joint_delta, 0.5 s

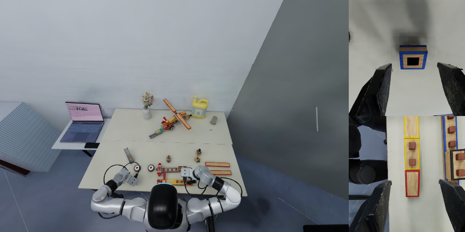R joints -72 -93 51 -43 59 51 52, 189 -115 151, 0 44 -90, 100 -2 -1, 51. L joints -45 102 -67 -19 13 6 -55, 206 326 45, 11 24 -96, -92 40 0, 51. Camera -57 -44 1066, 65 2 -76, 3 -100 -1

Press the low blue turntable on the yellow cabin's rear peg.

R500500500500500500500501 L513466487529518506521501
